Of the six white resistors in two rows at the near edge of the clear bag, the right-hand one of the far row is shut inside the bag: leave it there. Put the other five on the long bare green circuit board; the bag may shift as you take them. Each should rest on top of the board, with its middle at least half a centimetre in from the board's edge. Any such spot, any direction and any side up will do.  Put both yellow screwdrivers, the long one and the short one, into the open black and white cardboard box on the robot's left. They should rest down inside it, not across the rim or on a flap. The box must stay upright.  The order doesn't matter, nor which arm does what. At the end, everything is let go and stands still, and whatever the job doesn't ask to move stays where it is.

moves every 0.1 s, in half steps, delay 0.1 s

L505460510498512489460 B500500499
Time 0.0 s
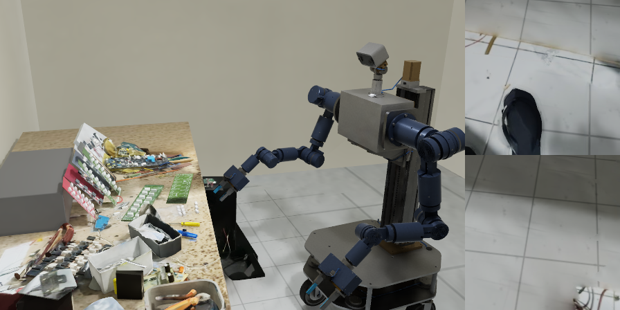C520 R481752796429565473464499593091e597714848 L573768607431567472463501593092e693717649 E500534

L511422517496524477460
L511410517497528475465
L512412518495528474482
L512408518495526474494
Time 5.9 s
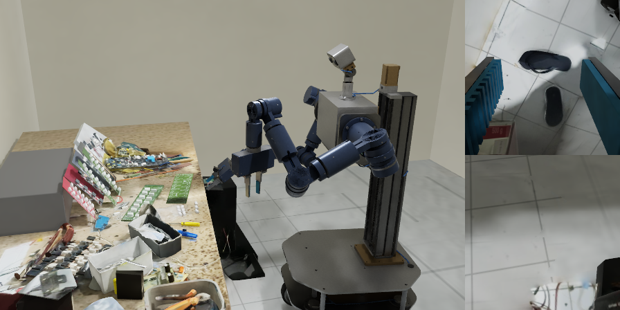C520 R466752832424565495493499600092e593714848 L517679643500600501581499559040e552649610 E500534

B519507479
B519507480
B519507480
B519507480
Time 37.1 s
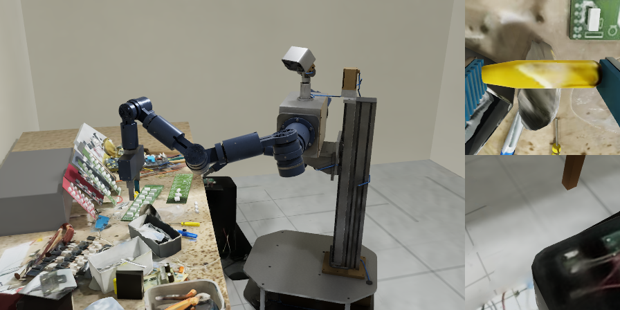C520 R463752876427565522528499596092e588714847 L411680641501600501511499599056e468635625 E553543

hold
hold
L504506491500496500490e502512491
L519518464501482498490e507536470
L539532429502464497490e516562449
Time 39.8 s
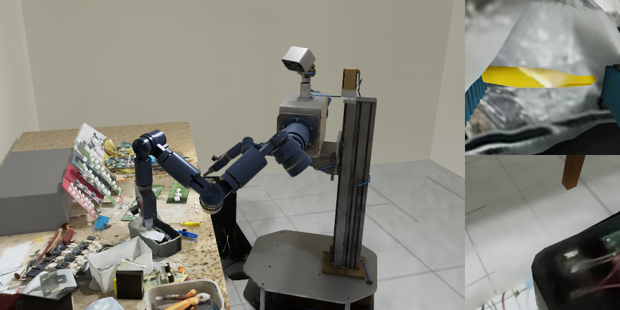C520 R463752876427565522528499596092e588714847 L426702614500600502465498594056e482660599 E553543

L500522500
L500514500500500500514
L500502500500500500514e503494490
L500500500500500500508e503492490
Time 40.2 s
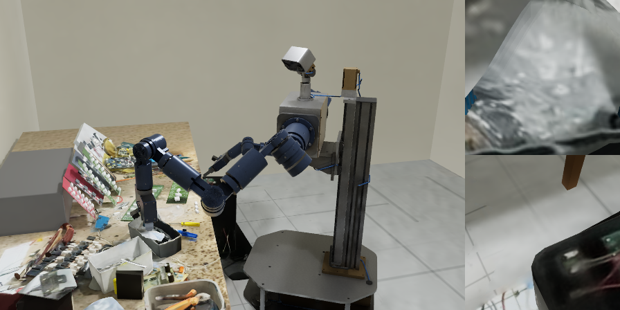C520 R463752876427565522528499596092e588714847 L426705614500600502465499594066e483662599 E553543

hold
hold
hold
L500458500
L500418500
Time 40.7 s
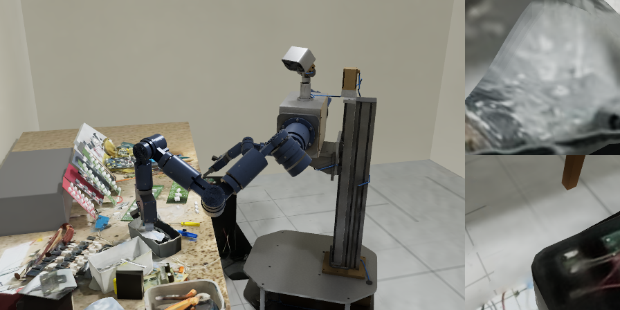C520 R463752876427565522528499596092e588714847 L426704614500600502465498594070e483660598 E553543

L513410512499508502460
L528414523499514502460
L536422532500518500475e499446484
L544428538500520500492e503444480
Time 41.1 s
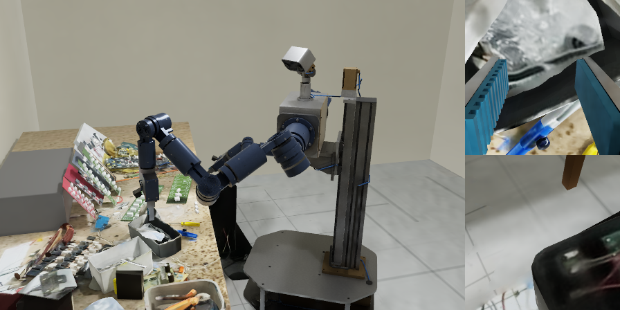C520 R463752876427565522528499596092e588714847 L430685617500600501472499596032e480651599 E553543

L526460522500512500500
L505492504
hold
hold
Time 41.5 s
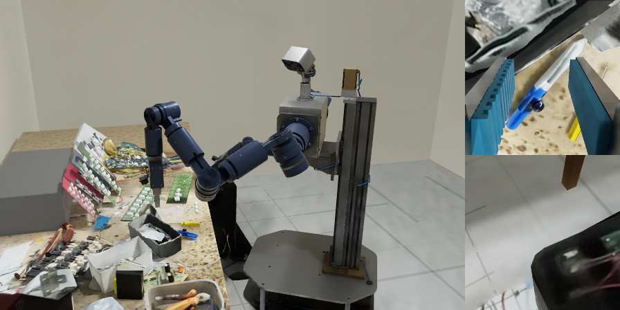C520 R464752876427565522528499596092e588714847 L434678621500600501479499598028e480645597 E553543

L498502503499502502500e505498494
L496512515496508509500e512496481
L503528530493516512500e521494468
L521548546493522510500e527490460
L548566559496528505500e531486456
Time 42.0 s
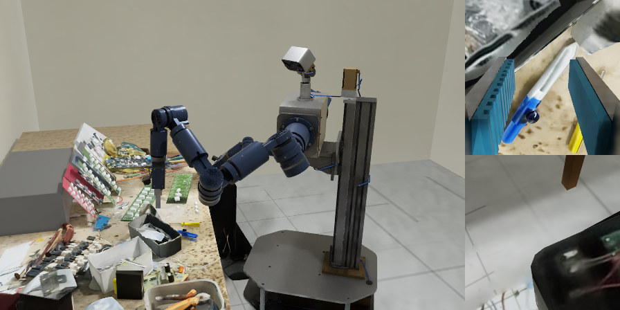C520 R464752877427565522528499596092e588714847 L435683626493600498488502599028e483644592 E553543

L582578564501530496500e532484457
L606578559502526487500e529482464
L604566545504520485500e522484474
L569540524503512490500e515490484
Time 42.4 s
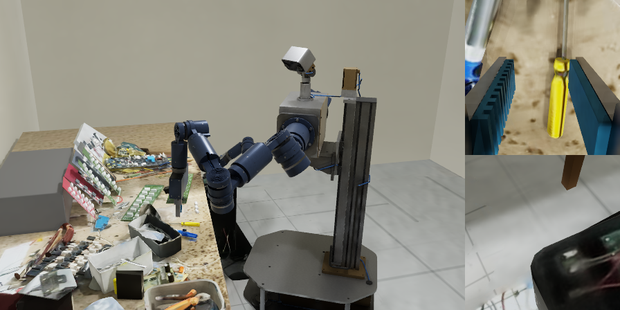C520 R464752877427565522528499596092e588714847 L453698640497600500508501600028e489641584 E553543

L527514508502506494500e505496494
L504502501
hold
hold
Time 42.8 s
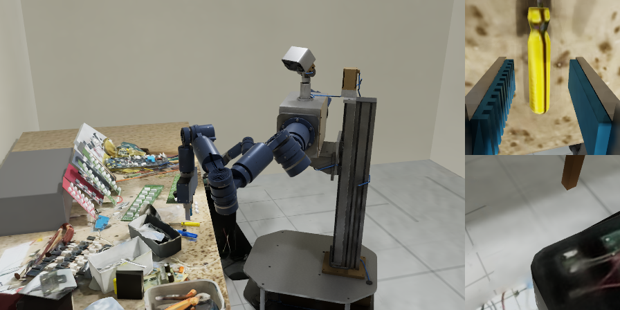C520 R464752877427565522528499596092e588714847 L459702642501600501512499599028e491640582 E553543

hold
L504512498499498502500
L507524498
L505520496
L502520497
L500524500
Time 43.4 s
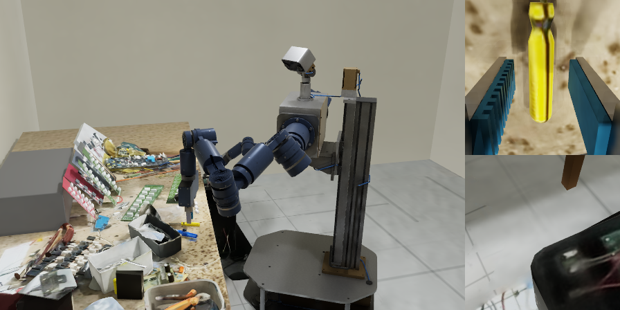C520 R464752877427565522528499596092e588714847 L460705641500600501511499599028e492641581 E553543

L502524501
L500522500
L501512498500498500473
L501502498500498500473
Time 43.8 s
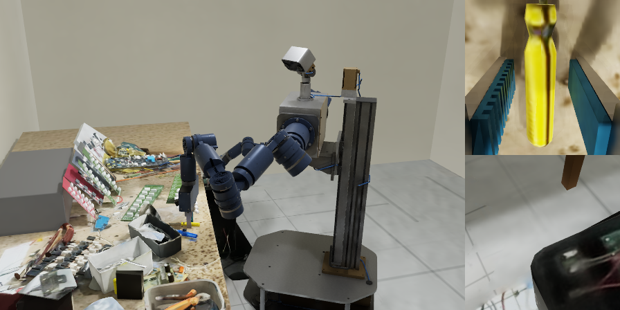C520 R464752877427565522528499596092e588714847 L460710641500600501511499599020e492642581 E553543

L500500500500500500489
L502500501500500500489
L500500500500500500489
L500460500
L500420500
L495410496500502500490
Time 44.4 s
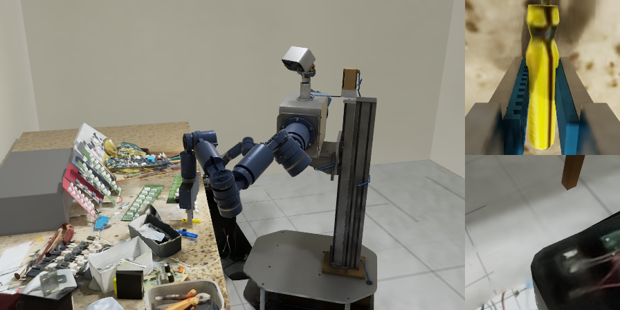C520 R464752877427565522528499596092e588714847 L461704641500600500511500599012e492640581 E553543

L493412492500504500490
L481424476502516501490
L473436460502528501490
L485466474500516500490
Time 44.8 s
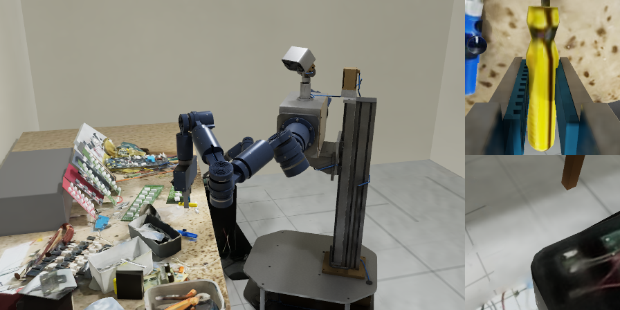C520 R464752877427565522528499596092e588714847 L458687637500600501521499598012e490634583 E553543

L496492495e496508505
Le495510504
hold
hold
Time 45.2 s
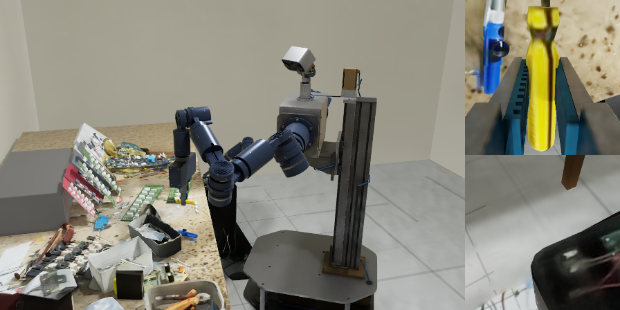C520 R464752877427565522528499596092e588714847 L456684635500600501525499597012e491634583 E553543

hold
L498502499e500500500
L493502492500504500490e502500497
L488502486500508500490e504498495
L482504481501510498490e506496495
L477506478501514498490e506496495
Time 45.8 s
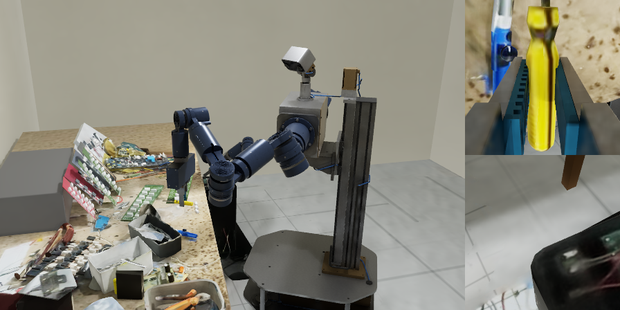C520 R464752877427565522528499596092e588714847 L455685633501600501529499596012e491634582 E553543

L473506472500516500490e508496493
L471508466500518500490e509494492
L470508460501520498490e513494490
L469508454503520500490e513494490
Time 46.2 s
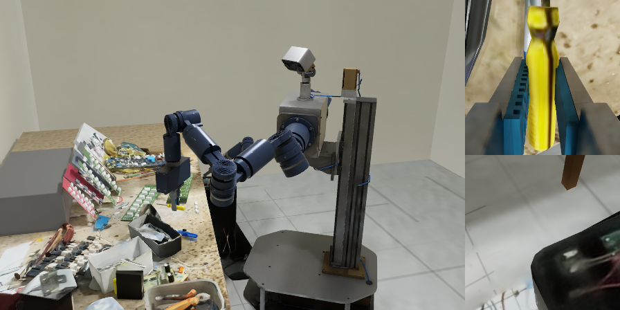C520 R464752877427565522528499596092e588714847 L449686626501600501543498590012e493633581 E553543

L470510453502520501490e513494490
L473510450499520502490e512492491
L474508448499520502490e510492493
L477506450500518500490e509494494
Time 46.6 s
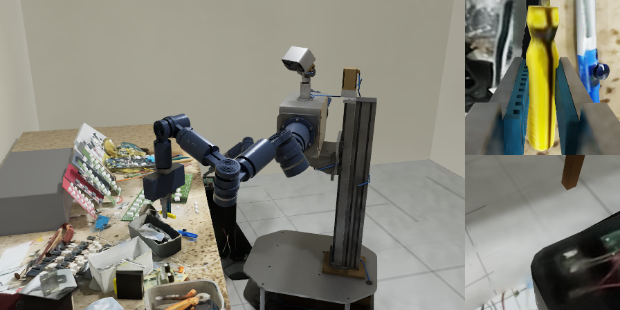C520 R464752877427565522528499596092e588714847 L442688616501600502558498582012e495631578 E553543

L482506451500516500490e508494493
L485506456499514502490e508494493
L488506463499512502490e506496495
L490504473500508500490e504496498
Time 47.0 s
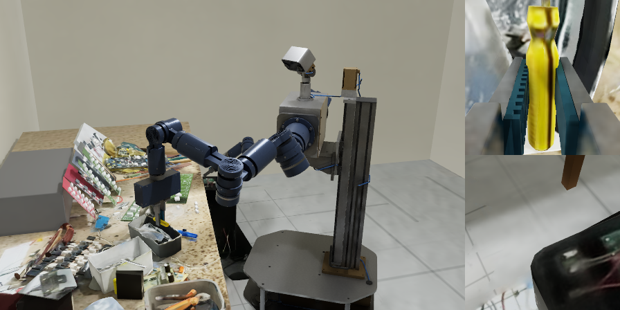C520 R464752877427565522528499596092e588714847 L438689606501600501568499574012e497630577 E553543

L495502484e501498498
L499500494e500500500
hold
hold
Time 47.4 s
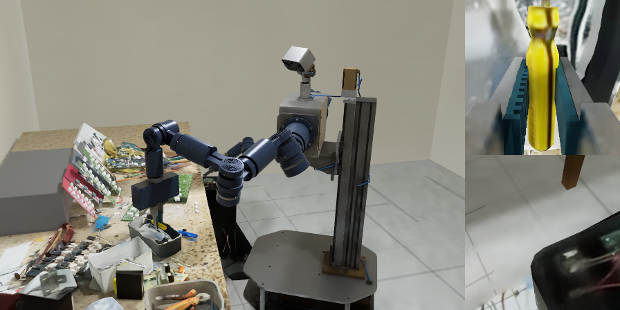C520 R464752877427565522528499596092e588714847 L437690603501600501569499572012e498630577 E553543

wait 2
L498508509497502500490
L498516519
L500518520
L500518520
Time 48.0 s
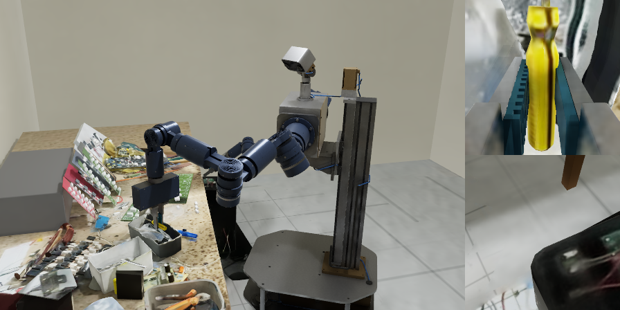C520 R464752877427565522528499596092e588714847 L437692605500600500569500572012e497631577 E553543

L500520520
L500518520
L500510513e494516505
L499514504e499516502
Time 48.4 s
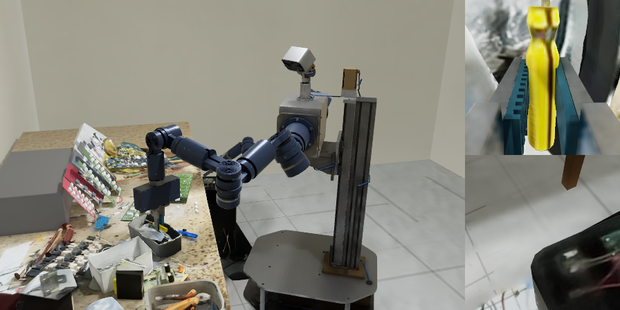C520 R464752877427565522528499596092e588714847 L437695609500600500569500572012e496632578 E553543

L500526500
L501528498
L500528500
L500528500
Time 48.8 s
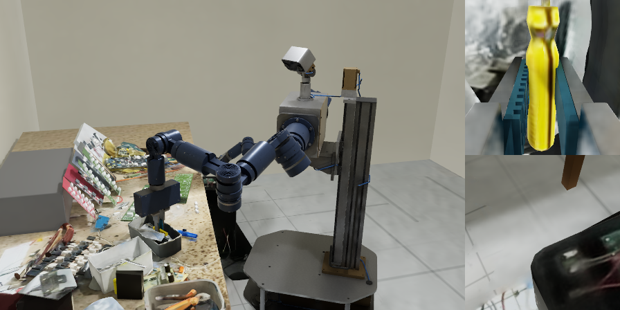C520 R464752877427565522528499596092e588714847 L437700610500600500570500572012e496635578 E553543

L500520500
L500518500
L501524498
L501514498500500500514
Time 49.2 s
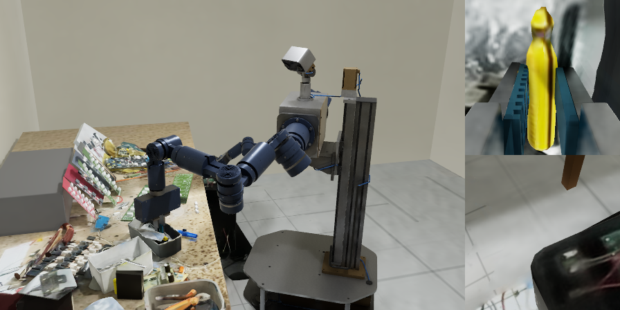C520 R464752877427565522528499596092e588714847 L437705610500600500570500572012e497636577 E553543

L500504500500500500510
hold
hold
hold
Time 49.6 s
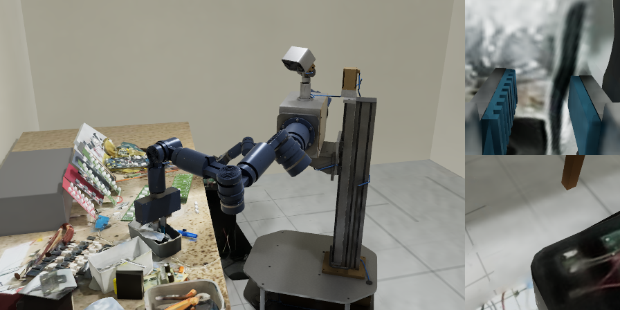C520 R464752877427565522528499596092e588714847 L437707610500600500570500572023e497636577 E553543

hold
hold
L500450500
L500400500
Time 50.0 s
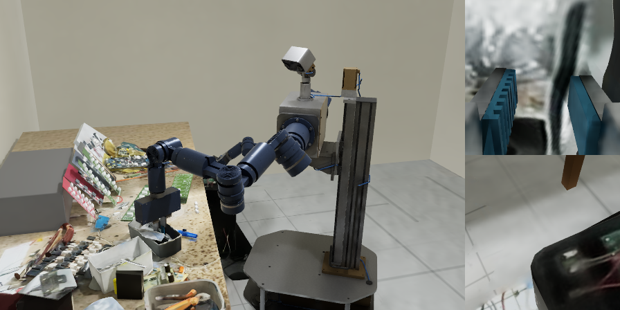C520 R464752877427565522528499596092e588714847 L437705610500600500570500572022e496635577 E553543

L499386502
L499388502
L499436502
L499484502e492506507
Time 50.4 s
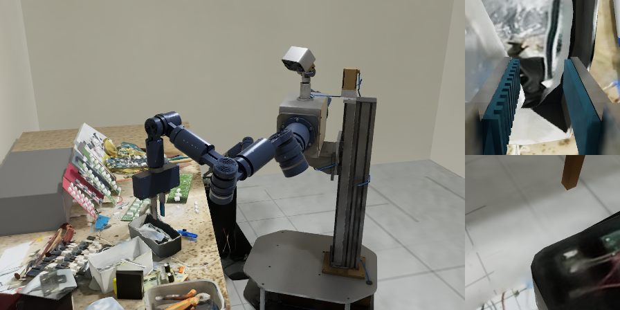C520 R464752877427565522528499596092e588714847 L437683609500600500569500572022e493631580 E553543

Le495510504
hold
hold
hold
